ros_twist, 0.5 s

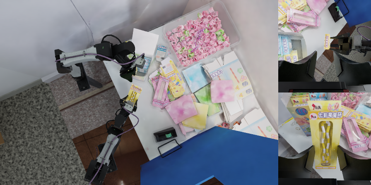R 311 29 162, 69 69 -21, 71 -71 0, 61. L 356 136 299, 37 -73 -57, -56 -67 49, 49. Camera 339 -25 1284, 2 6 -100, 94 -33 0

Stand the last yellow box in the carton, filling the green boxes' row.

right_twist: {linear: {x: 0.013, y: 0.014, z: 0.010}, angular: {x: 0.07, y: -0.08, z: 0.00}}
right_gripper: {position: 0.050}
left_twist: {linear: {x: 0.000, y: 0.000, z: 0.000}, angular: {x: 0.00, y: 0.00, z: 0.00}}
left_gripper: {position: 0.050}
